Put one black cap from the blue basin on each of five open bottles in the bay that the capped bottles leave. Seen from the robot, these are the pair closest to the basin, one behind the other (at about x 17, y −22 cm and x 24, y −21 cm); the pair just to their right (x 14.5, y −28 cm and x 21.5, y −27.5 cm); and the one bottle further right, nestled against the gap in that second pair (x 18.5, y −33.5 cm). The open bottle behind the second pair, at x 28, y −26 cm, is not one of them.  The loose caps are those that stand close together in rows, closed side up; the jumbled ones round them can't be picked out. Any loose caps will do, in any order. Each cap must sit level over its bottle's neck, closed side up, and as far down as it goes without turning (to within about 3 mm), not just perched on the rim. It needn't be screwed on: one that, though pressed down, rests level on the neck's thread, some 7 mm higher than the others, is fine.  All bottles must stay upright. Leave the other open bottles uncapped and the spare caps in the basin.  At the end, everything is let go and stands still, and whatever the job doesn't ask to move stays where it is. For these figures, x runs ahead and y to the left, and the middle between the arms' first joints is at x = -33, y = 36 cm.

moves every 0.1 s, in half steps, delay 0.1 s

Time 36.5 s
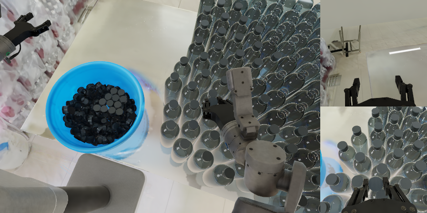C569 R541633307492565576599500511029e519606184 L394643396543522588590500456072e342674277

R573498480503514501490
R575498479503514501490
R575498479502514499490
R574500481502514499490
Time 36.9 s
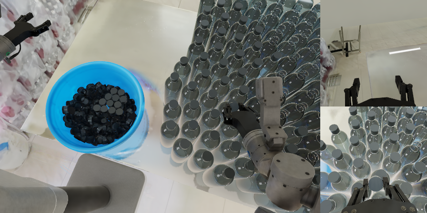C569 R555634303499564577600500501029e518606183 L394643396543522588590500456072e342674277

R573498482503512501490
R571500481503512501490
R573500480502514499490
R573502480502514499490
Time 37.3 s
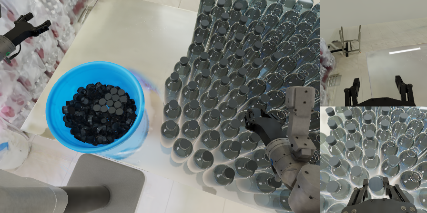C569 R570634299506563578600500492029e519606184 L394643396543522588590500456072e342674277

R568502483502512499490
R544502490500506500490
R534500494500506500490
R536498493502506499490
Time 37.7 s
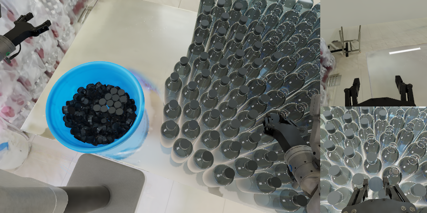C569 R580634296511563577599500486029e520605186 L394643396543522588590500456072e342674277

R538498491502506499490
R529500493501506502490
R524500496
R519500497500504500490
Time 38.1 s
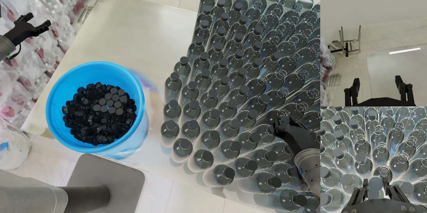C569 R586634294514562577598500482029e520605187 L394643396543522588590500456072e342674277

R518498498
R515498497
R513498498502502499490
R513498498
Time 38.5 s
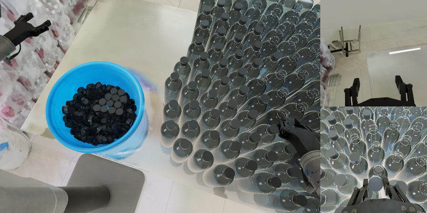C569 R589635293515562577598500480029e521604188 L394643396543522588590500456072e342674277

R513498498
R507498500
R502498503
hold
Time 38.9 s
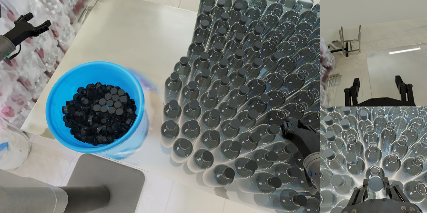C569 R591635293516562577598500480029e521604189 L394643396543522588590500456072e342674277

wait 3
R502500506500502500490
R504504509
R501506509
R503506508
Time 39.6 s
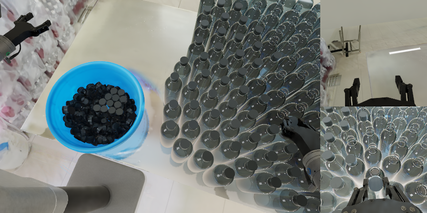C569 R591635294516562577598500479029e522604189 L394643396543522588590500456072e342674277

R504506509
R503506508
R503506508
R504506509
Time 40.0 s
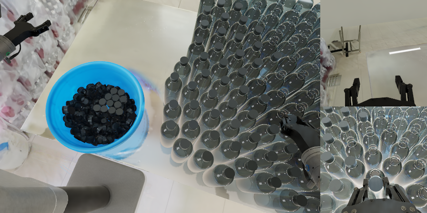C569 R591636296516562577598500479029e522604191 L394643396543522588590500456072e342674277

R503506508
R503506508
R506506508
R503506508
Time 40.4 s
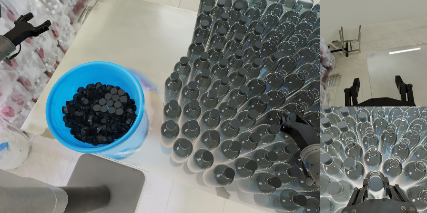C569 R592637297516562577598500479029e523603192 L394643396543522588590500456072e342674277

R503508508
R503510508
R504510509
R503506505
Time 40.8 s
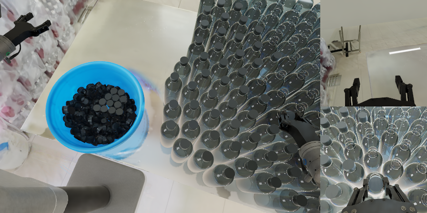C569 R592639299516562577598500479029e524603193 L394643396543522588590500456072e342674277

R502506506
R503508508
R502508511
R503506508
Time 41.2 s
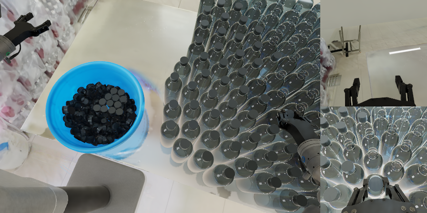C569 R593640301516562577598500479029e524603194 L394643396543522588590500456072e342674277

R503502508
R504502509
R503502508496502501490
R502504506493502500490
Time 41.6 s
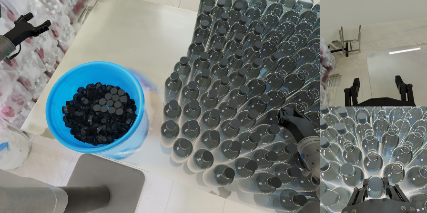C569 R593640302516562577598500479029e525602196 L394643396543522588590500456072e342674277

R501498504489500502490
R502498503488500503490
R502500503487500502490
R501500504487500502490
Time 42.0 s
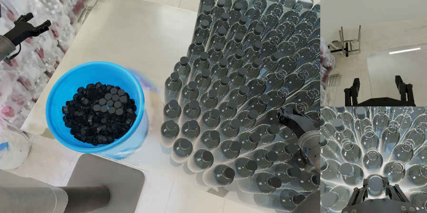C569 R593641303516569570598500479029e526601201 L394643396543522588590500456072e342674277

R499500503486500505490
R501502502486500505490
R502502499485502503490
R500502500485502503490
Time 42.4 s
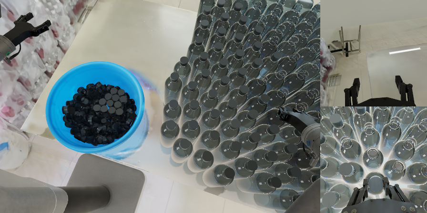C569 R593641303514576563598500479029e527599206 L394643396543522588590500456072e342674277

R499502503485500503490
R499500503487500502490
R499500503488500503490
R501500502488500503490
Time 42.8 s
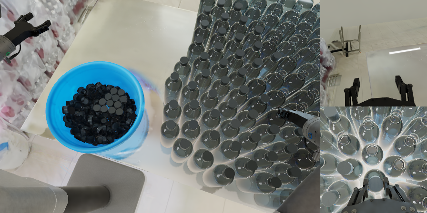C569 R593642303512582555598500479029e528598211 L394643396543522588590500456072e342674277

R501502502488500503490
R501502502489500502490
R500502500494500502490
R500504500
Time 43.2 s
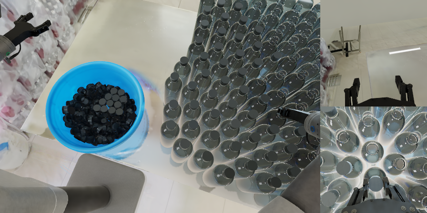C569 R593643303511587548598500479029e529596217 L394643396543522588590500456072e342674277

R500506500
R502508499
R501508497
R501508497
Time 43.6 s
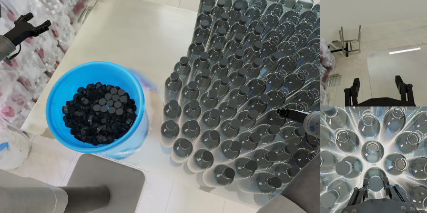C569 R593644303510587549598500479029e529596217 L394643396543522588590500456072e342674277

R501506497
R499506496
R499506496
R501506497
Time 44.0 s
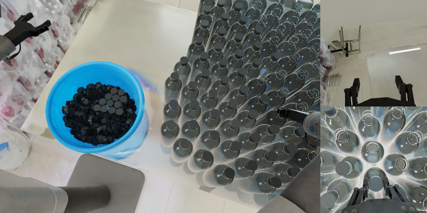C569 R593644303510587549598500479029e529596217 L394643396543522588590500456072e342674277

R501506497
R501506497
R499506496
R499506496
R500502500500502500514
R501498502500502500508
R500498500500500500505
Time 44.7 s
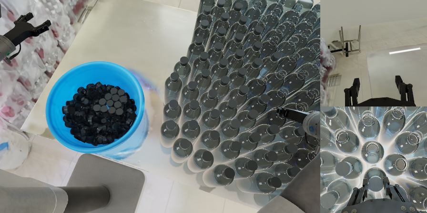C569 R593644303511587549598500478037e529596217 L394643396543522588590500456072e342674277

R501498502
R501480502504500499500
R501464502508500497500
R488438503518496495500
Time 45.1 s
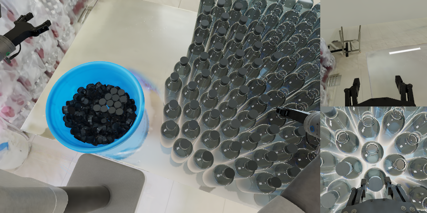C569 R593641303511586551598500479037e529597214 L394643396543522588590500456072e342674277

R476422507527494494500
R455440509524488496500
R437468511518480498500
R429488512515478497500
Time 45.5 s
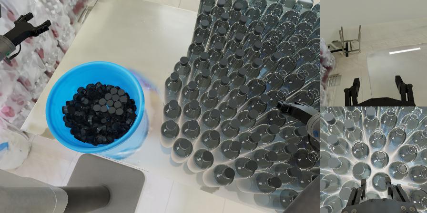C569 R585631305508577564599500488037e527599206 L394643396543522588590500456072e342674277

R429494509513478498500
R428498508512478499500
R426500509507478500500
R426504509504478499500
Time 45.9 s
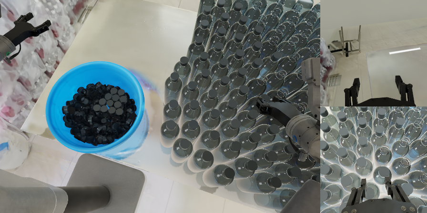C569 R570630307498571570600500503037e526601199 L394643396543522588590500456072e342674277

R425502510506478501500
R426504509503478501500
R426504509500478500500
R425502510497478499500
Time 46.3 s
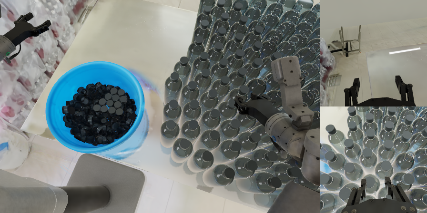C569 R555630310487569571598500519037e525603196 L394643396543522588590500456072e342674277

R426502509497478499500
R426500511497478499500
R426500511499476498500
R426500511498476497500
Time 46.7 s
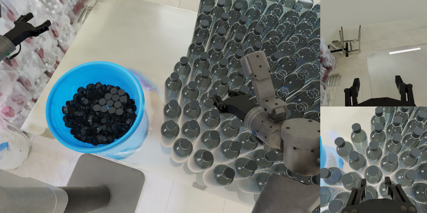C569 R540631312476571567594500534037e525602197 L394643396543522588590500456072e342674277

R426500511496478498500
R424498513497478499500
R425500510497478499500
R425500510498476497500
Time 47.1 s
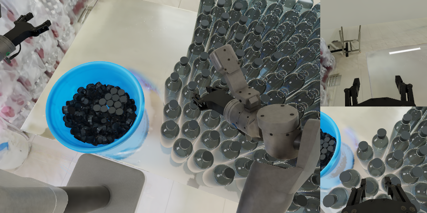C569 R526631314467572561588500548037e526601200 L394643396543522588590500456072e342674277

R423500511498476497500
R425500510497476499500
R425500510497476499500
R426502511498478497500
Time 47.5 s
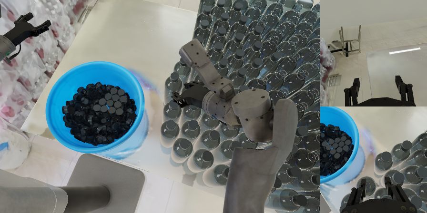C569 R511631316458574553579500562037e527600204 L394643396543522588590500456072e342674277

R423502511498478497500
R425502510498478497500
R426502509498478497500
R426504509498476497500
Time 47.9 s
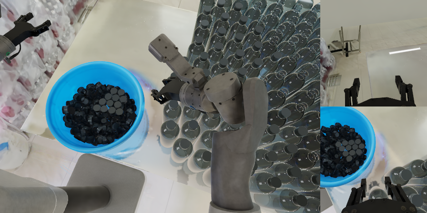C569 R498631317453575546570500572037e528598209 L394643396543522588590500456072e342674277

R425504510496476498500
R425504510496476498500
R426508509498476497500
R426514509498474497500
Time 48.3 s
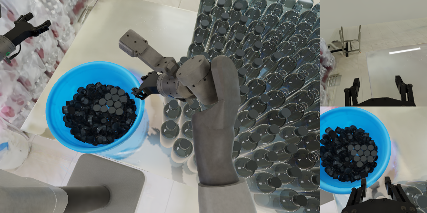C569 R481632320447577535555500583037e529594219 L394643396543522588590500456072e342674277

R426516509498474497500
R429524509498474497500
R435530510498474497500
R439538510497472495500e490478560
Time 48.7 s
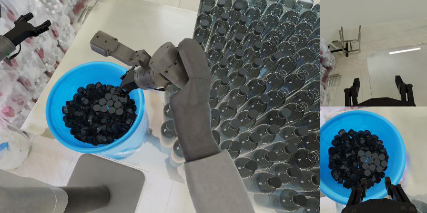C569 R467636322443579524539500592037e528592230 L394643396543522588590500456072e342674277

R442544510498472494500e486476562
R449548510498472494500
R452552508498472494500
R458560506497472492500
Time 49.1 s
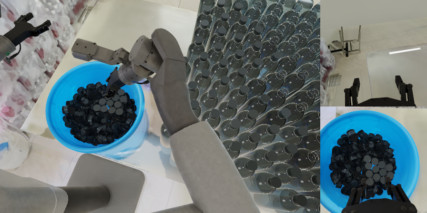C569 R457644323442581513521499598037e525589241 L394643396543522588590500456072e342674277

R462564504498472494500
R466568503498474494500
R471570503498474494500e473496557
R472570505498474494500e469496557
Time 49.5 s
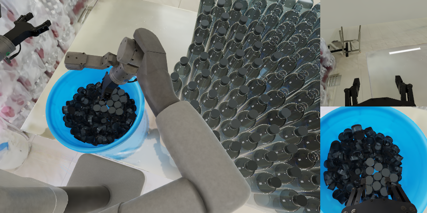C569 R450657324445583501501499600037e521590252 L394643396543522588590500456072e342674277

R480564506498478494500
R482554505499482496500
R485544503499486496500
R489526502501492497500
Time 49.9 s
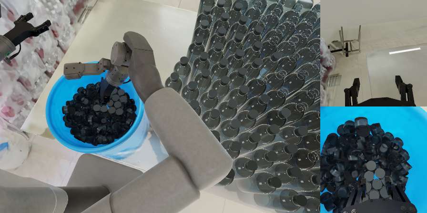C569 R446668325448585493486500599037e516591262 L394643396543522588590500456072e342674277

R492520503499492498500e483488518
R492522503499492498500e482486520
R495520503502492496500
R495516503502494499500
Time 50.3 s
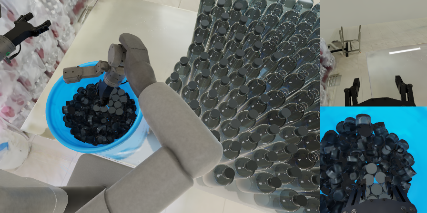C569 R444674325450586489479500598037e512591266 L394643396543522588590500456072e342674277

R495514503502496499500
R497516502501496497500
R496514501e487490513
R496512501500496500500e486488514
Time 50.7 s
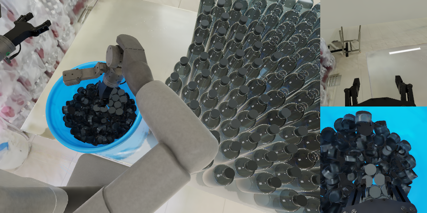C569 R443676326451586488477500597037e511591268 L394643396543522588590500456072e342674277

R499508503
R501504504
hold
hold
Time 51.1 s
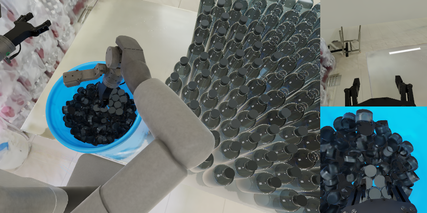C569 R442678326451586488475500597037e510590270 L394643396543522588590500456072e342674277

hold
R496502498500498500500
R492506496
R491508494
R490510492
R489510491
R493508493e493490504
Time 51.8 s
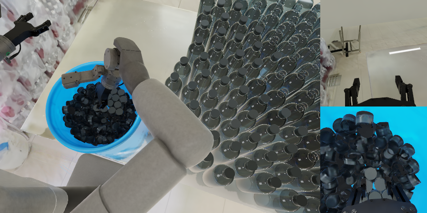C569 R440679325451586488475500597037e509590270 L394643396543522588590500456072e342674277

R494506492e493488504
R496506493
R490506492501498497500
R490508492
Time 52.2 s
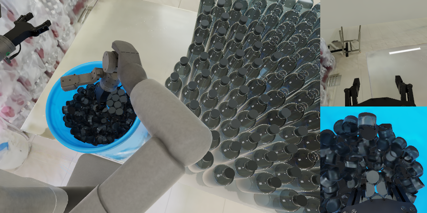C569 R439681324452587487475500597037e508589271 L394643396543522588590500456072e342674277

R490506492
R493508493
R493506493
R496510493
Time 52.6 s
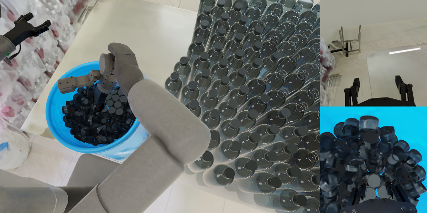C569 R437682323452587487474500597037e508589271 L394643396543522588590500456072e342674277

R498512497
R501514497
R500514500
R500514500
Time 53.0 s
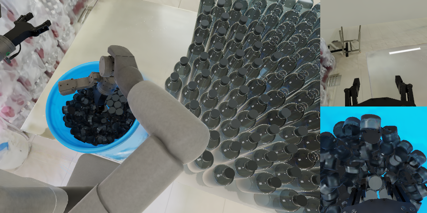C569 R437684322452587487474500597037e508590272 L394643396543522588590500456072e342674277

R499510498
R500508500
R500506500
R500504500
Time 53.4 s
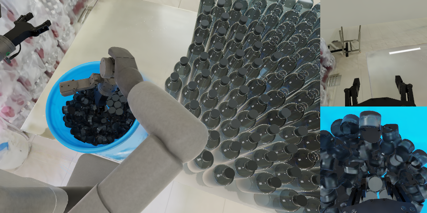C569 R437686322452587487474500597037e507591272 L394643396543522588590500456072e342674277

hold
R500502500500498500478
R500502500500498500478
R501502497498500501485
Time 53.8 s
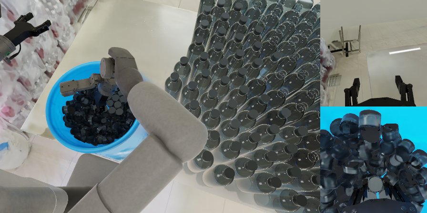C569 R437686322452587487473500596027e507591272 L394643396543522588590500456072e342674277

R501500497498500501488
R502500499500500500488
R502500499500500500488
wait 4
R500478500499504503490
R500454500499508506490
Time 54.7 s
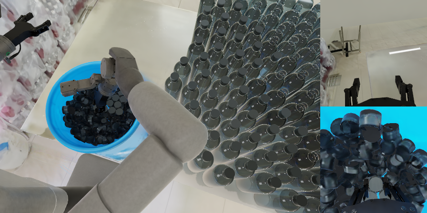C569 R437686322452586486474501597027e509590271 L394643396543522588590500456072e342674277

R502416506499514510490
R504394507500518514490
R519384507501522516490
R531382503501522516490
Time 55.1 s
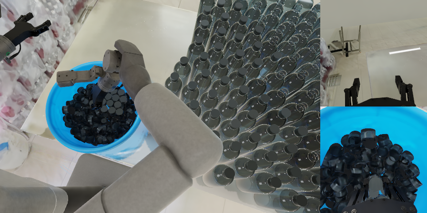C569 R439667322443581491487501599027e514586262 L394643396543522588590500456072e342674277

R546384503501522516490
R553384503503524515490
R565396504505528514490e531476417
R573402504505530514490e527484414
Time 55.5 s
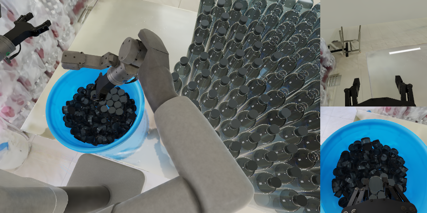C569 R447648321434575500501501600027e520582249 L394643396543522588590500456072e342674277

R574428503502528511490
R567446503503526508490
R567462503502526506490
R569468502503526505490
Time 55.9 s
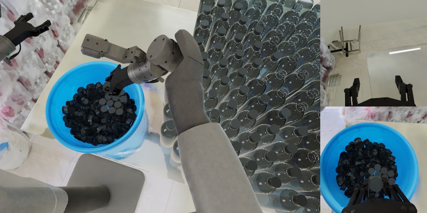C569 R463635322431571516523501597027e525582234 L394643396543522588590500456072e342674277

R570474501503526505490
R570482501503526505490
R573488501502528503490
R573490501502528503490
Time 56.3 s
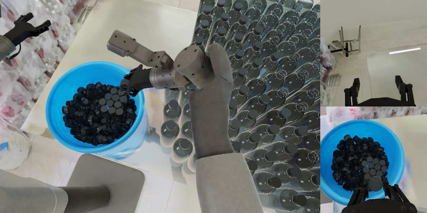C569 R478632321433568529541501591027e527586223 L394643396543522588590500456072e342674277

R574492503504526502490
R575496505503526501490
R575498505501528502490
R574498503502528503490
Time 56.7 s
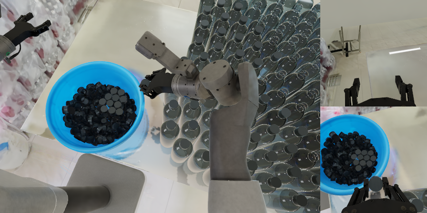C569 R492632321439568541557501582027e528591215 L394643396543522588590500456072e342674277

R576498502504528502490
R576498502503526501490
R576496502503526501490
R577496504503528501490
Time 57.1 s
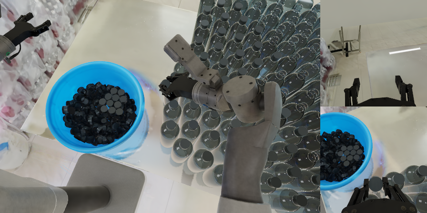C569 R505632321446567551569500572027e528595209 L394643396543522588590500456072e342674277

R577498504503528501490
R574496503504526502490
R576496502504528502490
R576496502503528501490
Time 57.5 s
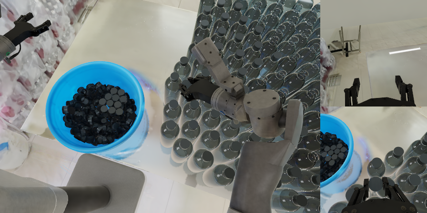C569 R520633322456566561582501558027e527598205 L394643396543522588590500456072e342674277

R576494502503526501490
R577494504504526499490
R579496502504528499490
R576496502503528501490
